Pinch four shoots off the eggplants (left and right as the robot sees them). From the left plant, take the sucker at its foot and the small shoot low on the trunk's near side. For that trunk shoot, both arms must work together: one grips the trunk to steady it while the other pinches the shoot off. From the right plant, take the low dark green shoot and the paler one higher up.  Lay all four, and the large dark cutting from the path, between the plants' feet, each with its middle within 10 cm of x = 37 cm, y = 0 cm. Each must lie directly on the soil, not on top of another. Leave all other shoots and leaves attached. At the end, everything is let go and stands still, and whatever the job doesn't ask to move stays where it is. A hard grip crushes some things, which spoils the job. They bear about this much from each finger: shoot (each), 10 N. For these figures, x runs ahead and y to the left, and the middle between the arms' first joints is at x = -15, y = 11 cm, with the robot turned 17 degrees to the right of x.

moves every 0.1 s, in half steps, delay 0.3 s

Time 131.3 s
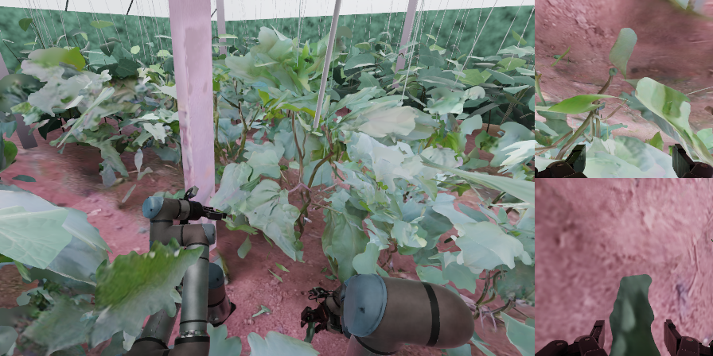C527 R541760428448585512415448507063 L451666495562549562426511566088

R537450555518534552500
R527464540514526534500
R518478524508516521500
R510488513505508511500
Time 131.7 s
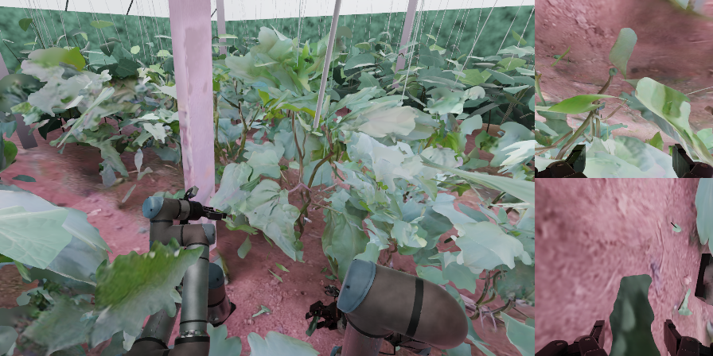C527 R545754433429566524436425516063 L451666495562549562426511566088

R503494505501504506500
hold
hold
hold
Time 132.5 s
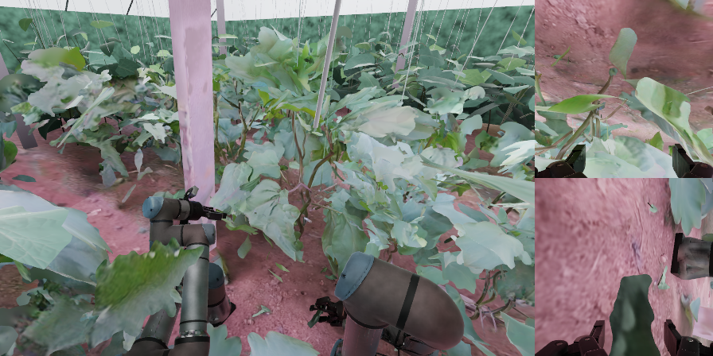C527 R547752437425558532445418517063 L451666495562549562426511566088

R559508567494510483500
R582510597491516478500
R604512628490522473500
R622516657490528469500
R635518682493536467500
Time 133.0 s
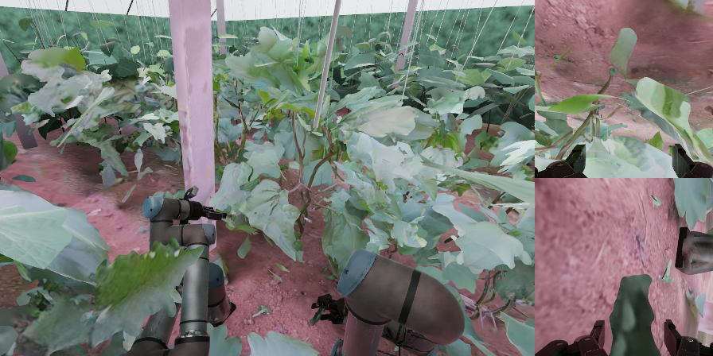C527 R552752442428562533442421520063 L451666495562549562426511566088

R643518703495542465500
R646518718500550467500
R610514672501540476500
R608512676506544480500
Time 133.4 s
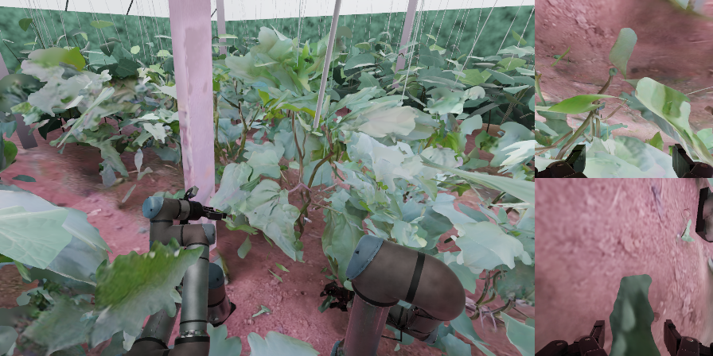C527 R567754461441572538435430531063 L451666495562549562426511566088

R603510679510546482500
R604508689515550483500
R599506693518552487500
R589504680521550489500
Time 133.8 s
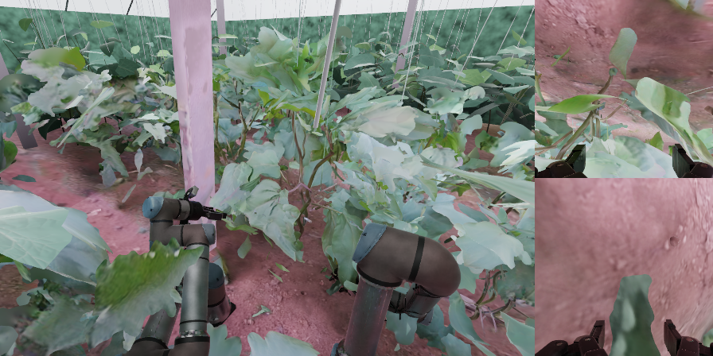C527 R580756480456576547434437541063 L451666495562549562426511566088

R574502659522546493500
R557500629520538497500
R541500595516528499500
R525500562512518500500
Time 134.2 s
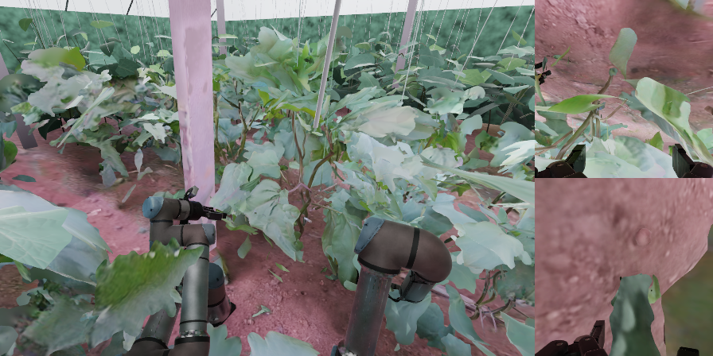C527 R593757505473575561441437551063 L451666495562549562426511566088

R513500536507512500500
R507500519504506500500
R502500511
R501500506
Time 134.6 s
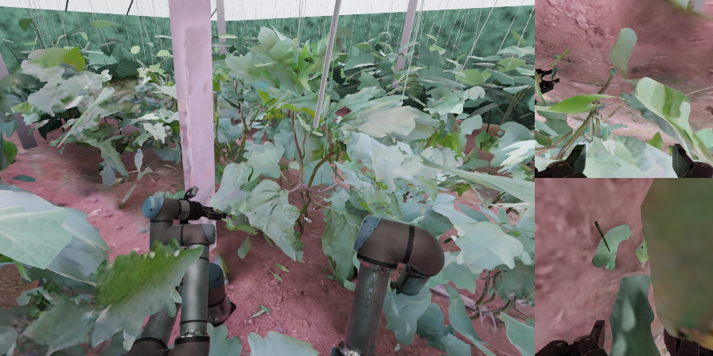C527 R598756515480571568446434553063 L451666495562549562426511566088

hold
hold
hold
hold
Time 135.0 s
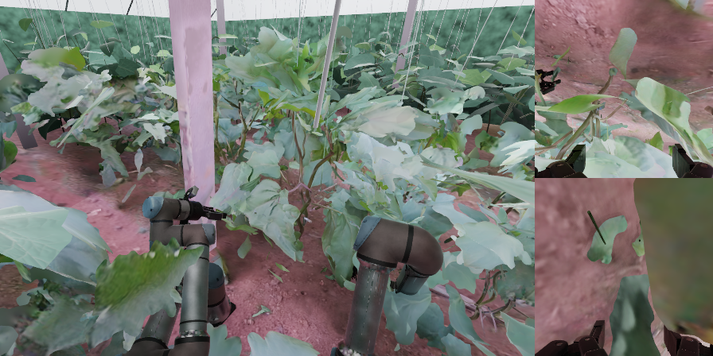C527 R598756517482570569448434553063 L451666495562549562426511566088

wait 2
R501508502
R500514504
R501520506
R501518506
R501518506
R501518506
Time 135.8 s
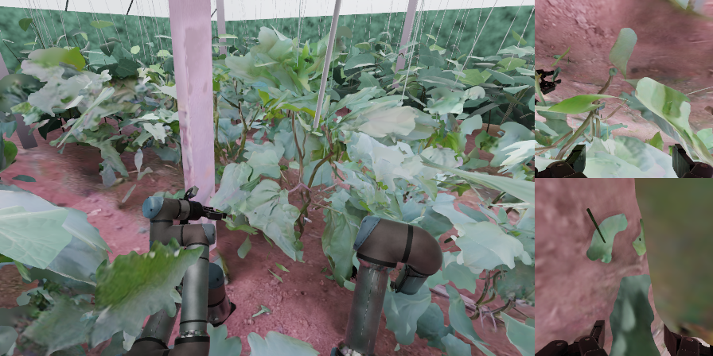C527 R598757517482570569447434553063 L451666495562549562426511566088

R500518507497500499500
R500518507
R501518506
R500516504
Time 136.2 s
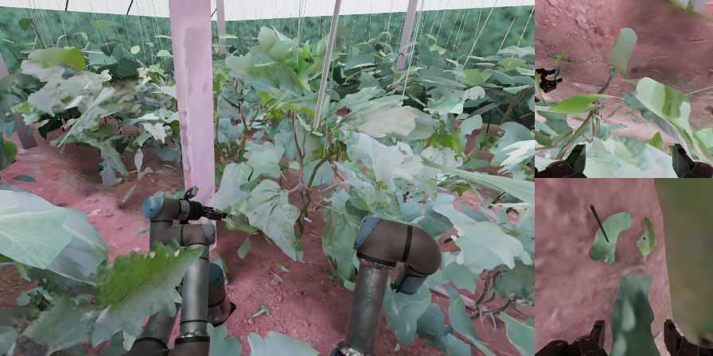C527 R599760518482570569447434553063 L451666495562549562426511566088

R500516504
R500514504
R500512504
R502510503
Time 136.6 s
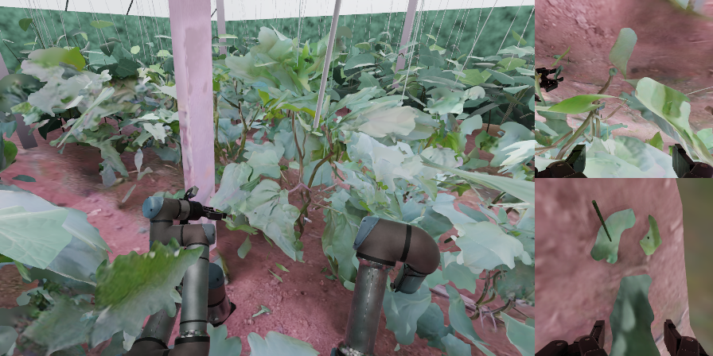C527 R599762519482571568447434554063 L451666495562549562426511566088

R502508503
R502508503
R502508503
R501508502
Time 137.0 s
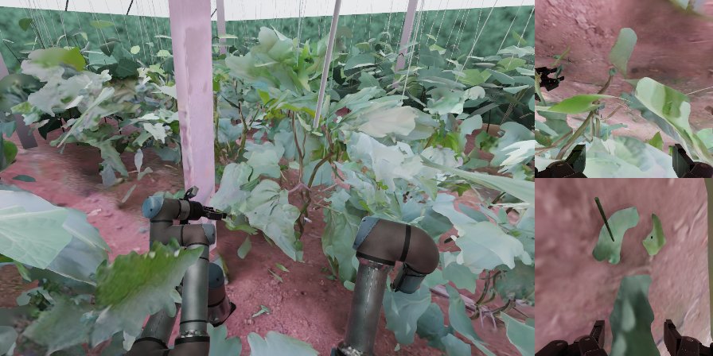C527 R599763519482571568447435554063 L451666495562549562426511566088

R501508502
R499508503
R499508503
R499508503
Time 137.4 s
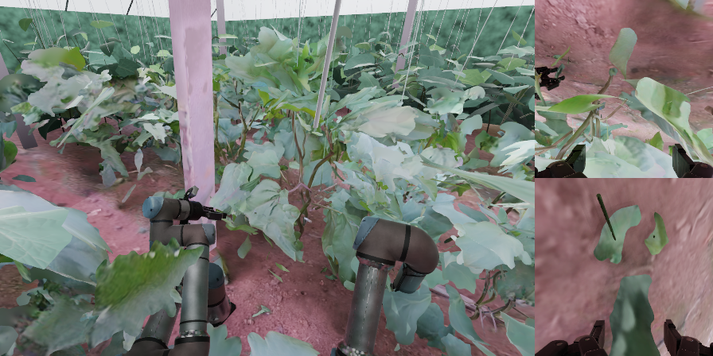C527 R599764520482571568447435554063 L451666495562549562426511566088

R500508504
R501506502
R501504502500502500515
R501502502500502500515
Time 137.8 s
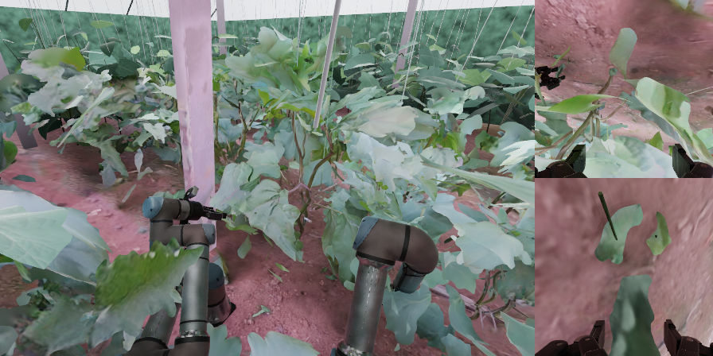C527 R599765520482571568447435554063 L451666495562549562426511566088

R500502500500502500515
R500502500500500500515
hold
hold
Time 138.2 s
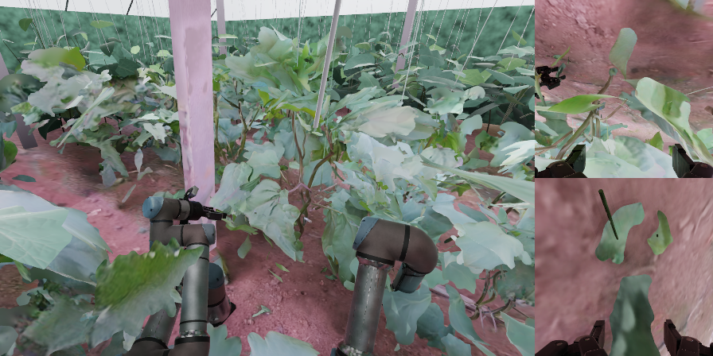C527 R599765520482571568447435554075 L451666495562549562426511566088

hold
hold
hold
R501500497
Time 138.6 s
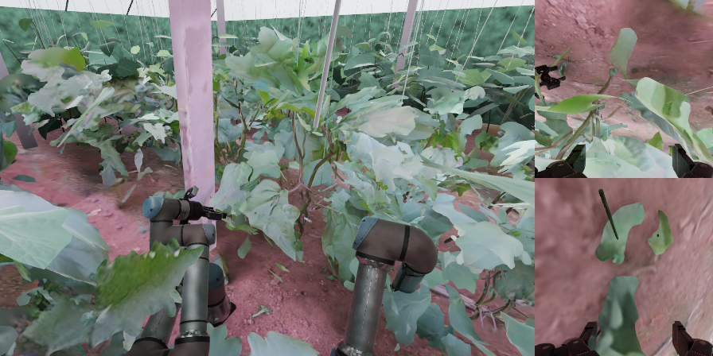C527 R599766520482571568447435554078 L451666495562549562426511566088

R499498491501496494500
R496496479504490488500
R492494465506482480500
R490488450510474470500
R486486436512466462500
R480484423514460454500
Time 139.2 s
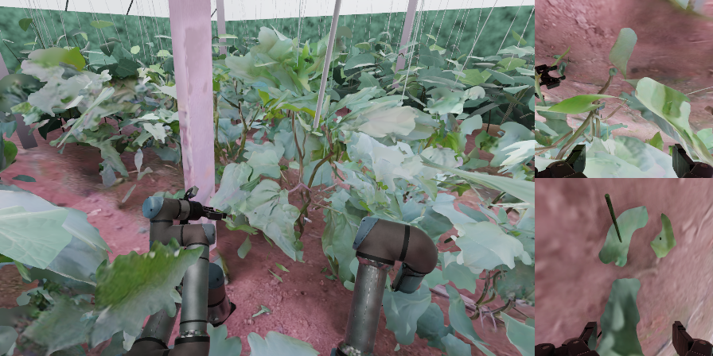C527 R598766519482571568444436552078 L451666495562549562426511566088

R477482411515454448500
R473480401516448443500
R471478393516446438500
R468476388516442436500
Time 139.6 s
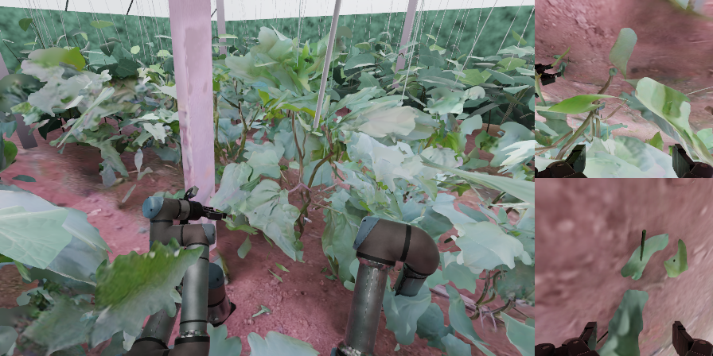C527 R596765511484570569428444540078 L451666495562549562426511566088

R466474385517442433500
R466472385517442433500
R464472386515442434500
R465472387515444437500
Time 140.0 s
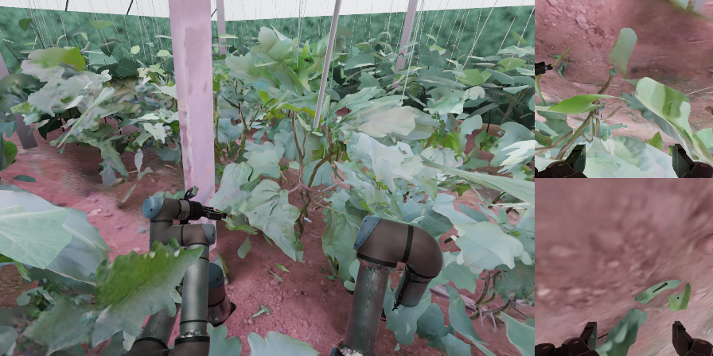C527 R593763500485570570411460521078 L451666495562549562426511566088

R466474394514448439500
R468474400513452442500
R470476410512456448500
R475478422510462456500
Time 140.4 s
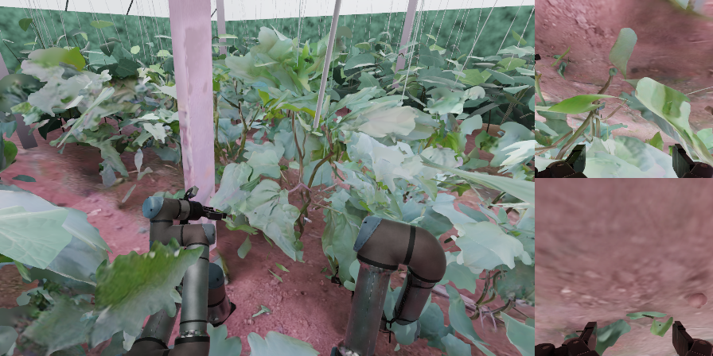C527 R589760486487569571401485496078 L451666495562549562426511566088

R480482437508470464500
R486486455505478473500
R491490470504486483500
R495494484503492489500
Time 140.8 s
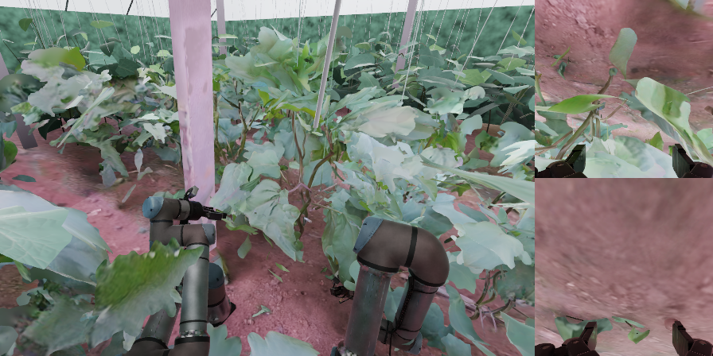C527 R585757474488568572404510475078 L451666495562549562426511566088

R497496492501496494500
R500496496
hold
hold
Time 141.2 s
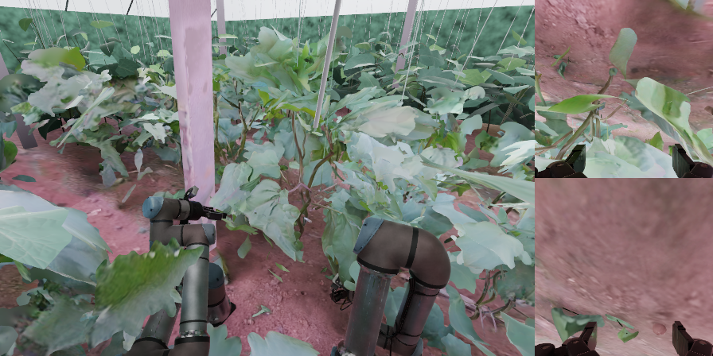C527 R583756471489568572406516470078 L451666495562549562426511566088

hold
hold
hold
R497502499
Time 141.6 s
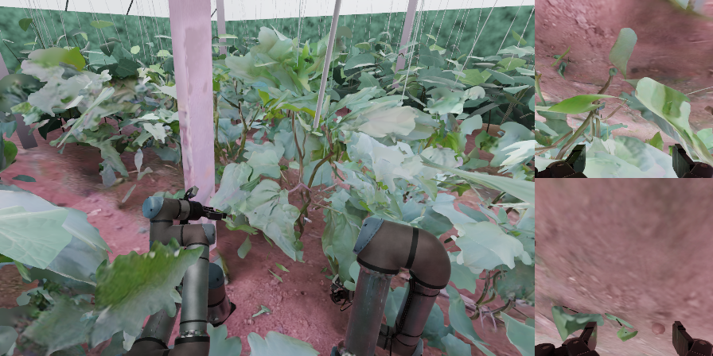C527 R583756470489568572406517469078 L451666495562549562426511566088

R484506493495504503500
R464512485490506504500
R438518473484508508500
R416522456479512508500
R396526440474516507500
R382528421471520506500
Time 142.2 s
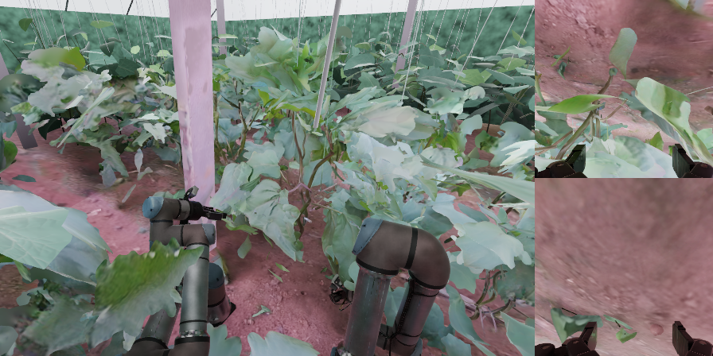C527 R581756469489570571406515471078 L451666495562549562426511566088

R375526402469524503500
R373522384471526499500
R375516368473528495500
R384506356480530491500
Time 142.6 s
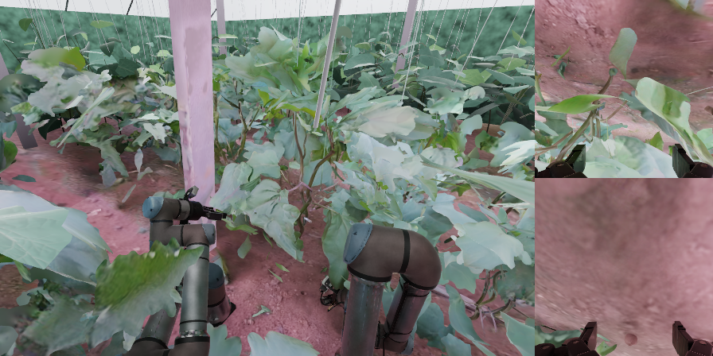C527 R569760462492577563403509476078 L451666495562549562426511566088

R396496348487530487500
R411484346495530484500
R426470348504528483500
R439458354513526483500
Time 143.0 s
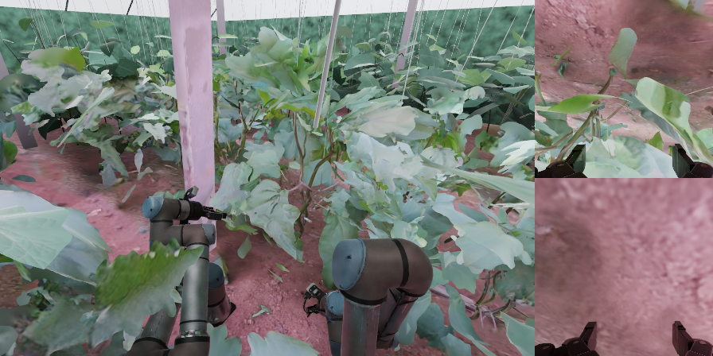C527 R554761446500584555401509487078 L451666495562549562426511566088

R452448363518522484500
R462442375525518487500
R470438389529514489500
R477438403531512493500
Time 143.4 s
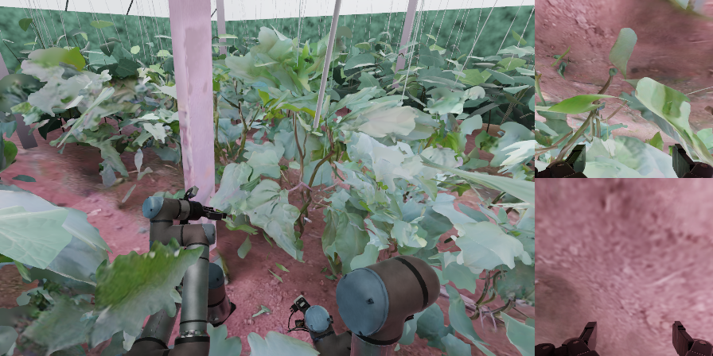C527 R545758428513582555401516499078 L451666495562549562426511566088

R482442419530508495500
R487450437527506497500
R490462454521502499500
R494476471513502501500
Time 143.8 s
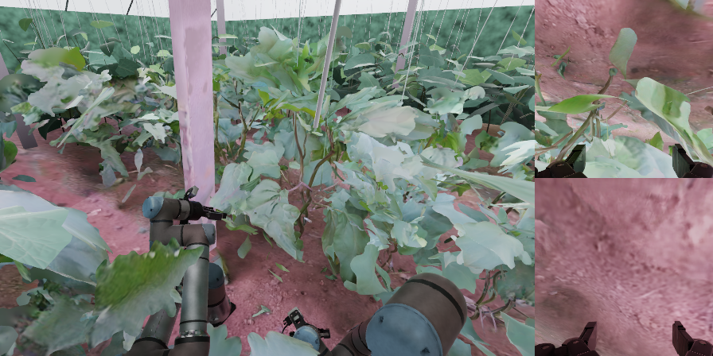C527 R542752416520576562402520506078 L451666495562549562426511566088

R497486483507500500500
R496494490
R499498494
hold
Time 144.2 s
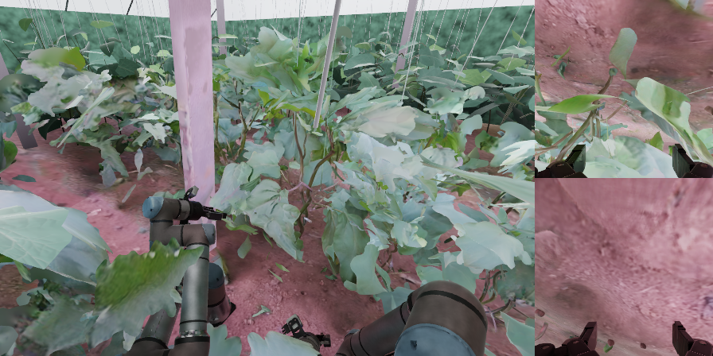C527 R541746410521569569403520510078 L451666495562549562426511566088

hold
hold
hold
R495498508501502502500
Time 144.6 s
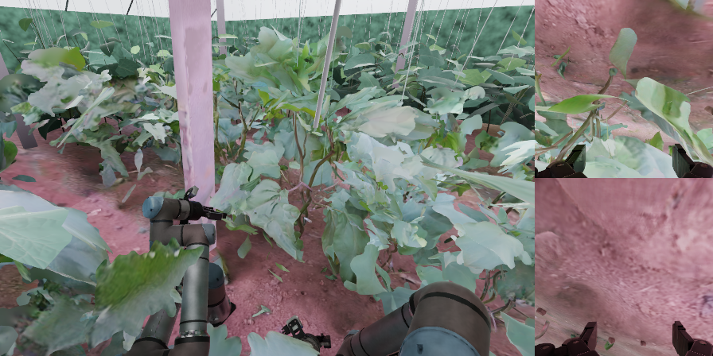C527 R540746409521569569403520510078 L451666495562549562426511566088

R484494527502506503500
R464488556504514510500
R443480594508522516500
R424474635511532521500
R409472675515540528500
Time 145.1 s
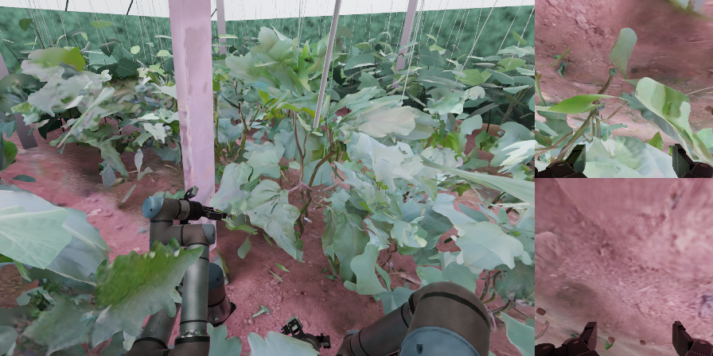C527 R539746410521569569402519511078 L451666495562549562426511566088

R398474715518548533500
R398478752521554537500
R424484703516542530500
R432492727519546531500
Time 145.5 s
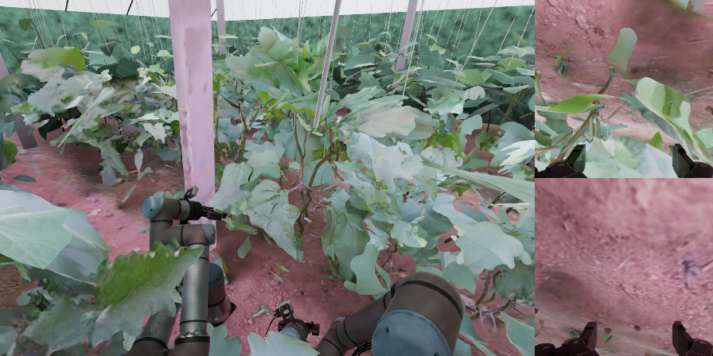C527 R531743424524568570403511523078 L451666495562549562426511566088

R444500750521550534500
R459502702517540527500
R469510734522546531500
R483520756526550533500
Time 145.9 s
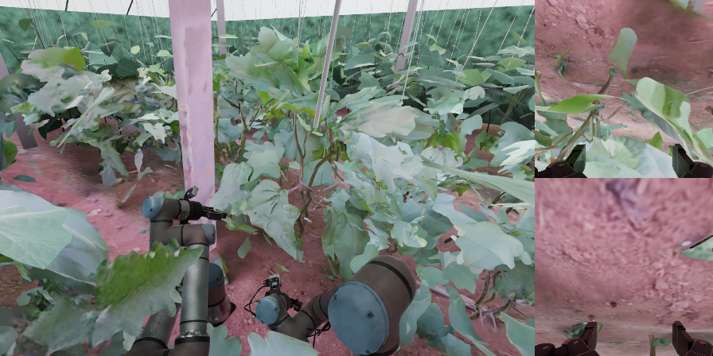C527 R519740454529566570410493544078 L451666495562549562426511566088

R493518707520542528500
R506528732524546530500
R522538743525548532500
R540548763528552534500
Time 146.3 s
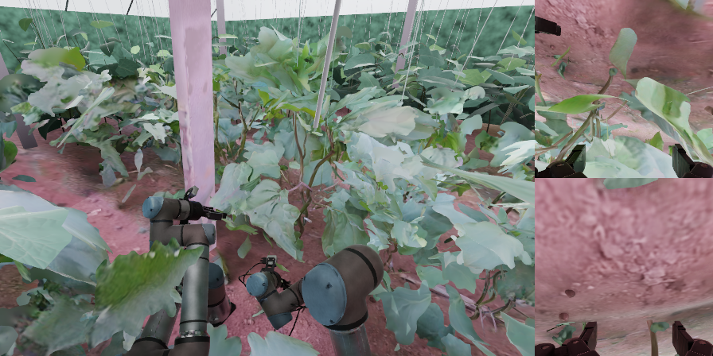C527 R515741478533564570420480557078 L451666495562549562426511566088

R539540709523542526500
R551546706523542526500
R562548693523540526500
R570552687523540526500
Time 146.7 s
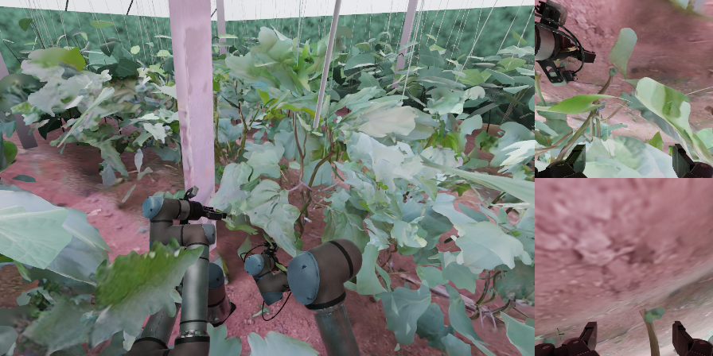C527 R517746510539561569439462569078 L451666495562549562426511566088

R573552674522538524500
R568548646519532519500
R556538609514524515500
R539526570510516508500
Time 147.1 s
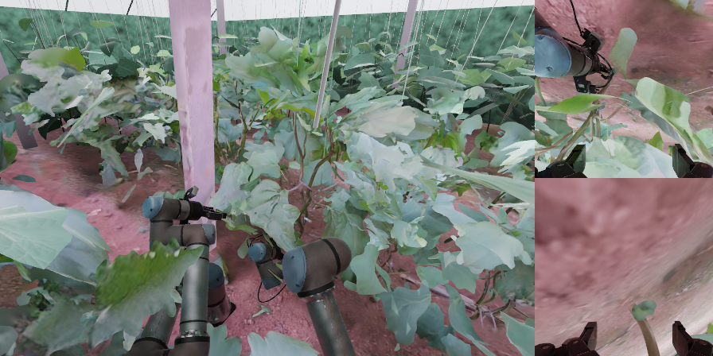C527 R524751533544559568455449574078 L451666495562549562426511566088

R525516541506510506500
R517510523504506502500
R510506513
R507504507
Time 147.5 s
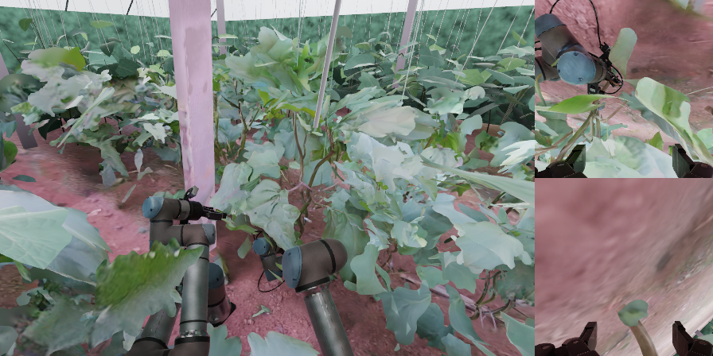C527 R529755544547558567464443574078 L451666495562549562426511566088

R506502506
R505502504
R504502502
hold
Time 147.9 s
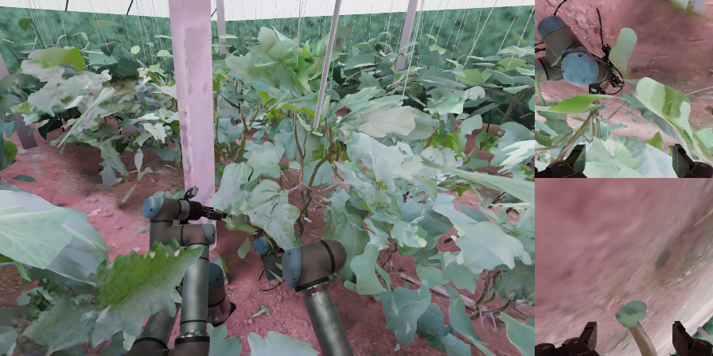C527 R530756546548557567466442574078 L451666495562549562426511566088

hold
hold
hold
R502504503498498501476
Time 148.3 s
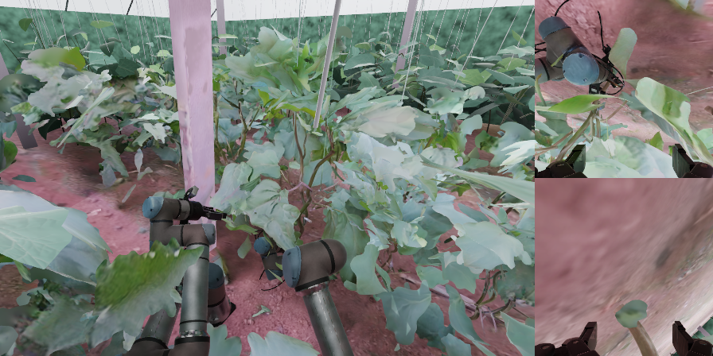C527 R531756546548557567467442574078 L451666495562549562426511566088

R508510509498498501476
R509512511498498501476
R511516514
R511516517500500500491
R511516517
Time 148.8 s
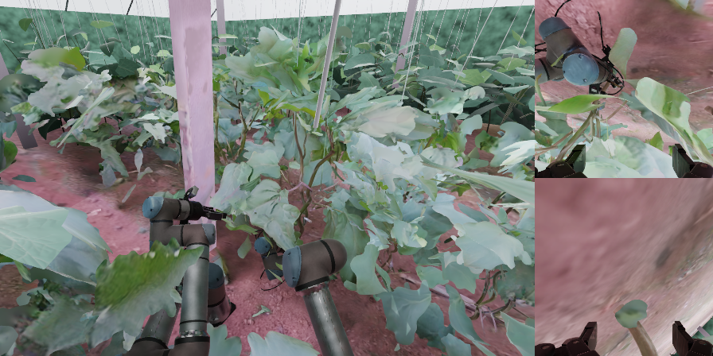C527 R531756547548558567466442574063 L451666495562549562426511566088

R511514517
R510514515
R508512514
R507512512
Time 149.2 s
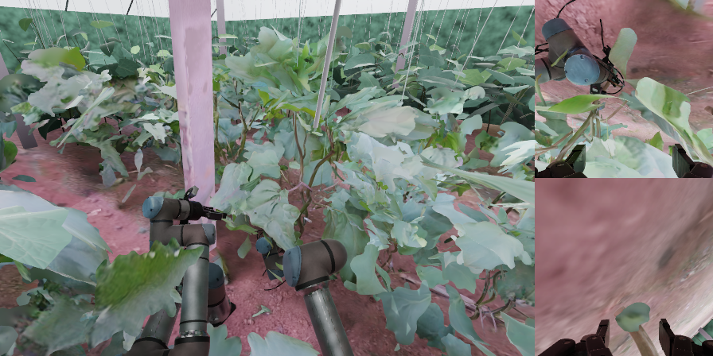C527 R533758549548558566466442574053 L451666495562549562426511566088

R507510512
R506510510
R506508510
R505508508
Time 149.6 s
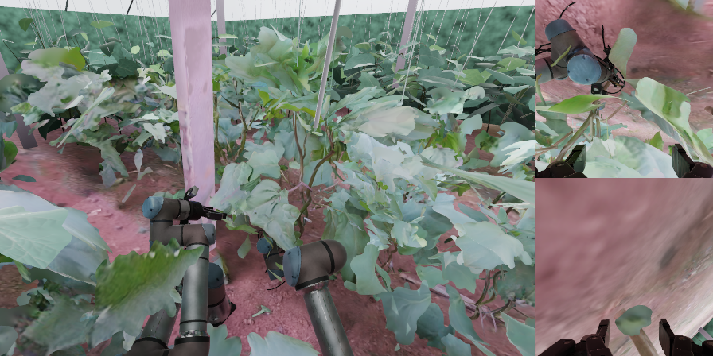C527 R534760550548557566466442574053 L451666495562549562426511566088

R504506507
R503506505
R503506505
R503506505
